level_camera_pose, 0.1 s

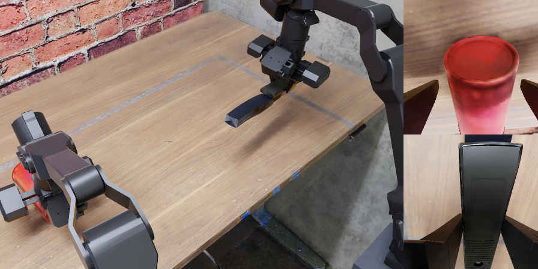R 189 591 874, -5 99 11, -77 -11 63, 33. L -315 692 613, -32 87 38, -82 -5 -57, 86. Camera 724, 0 65 76, 100 0 0
R547648469495599511423489563033 L421673403468587538418495443086

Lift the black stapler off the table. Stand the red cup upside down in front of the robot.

R547648469495599511424489563000 L421674404468586539418495443086
